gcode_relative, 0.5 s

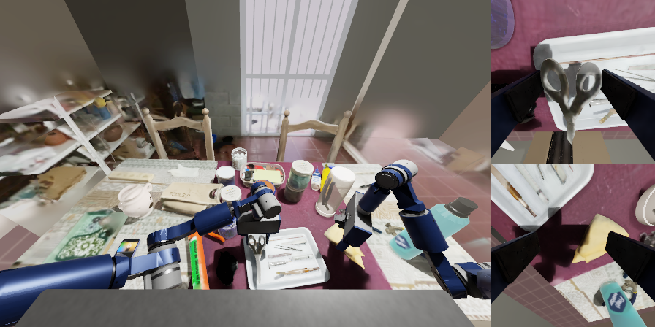R 402 -364 132, 0 0 -100, 87 -50 0, 86. L 422 -51 59, -3 -3 -100, 4 -100 3, 74. Base. Camera 115 1 719, 78 0 -63, 0 -100 1

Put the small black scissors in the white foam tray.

T2 G91 G1 X5.8 Y-15.9 Z-6.5 A0.1 B-1.9 C5.1 S32.7
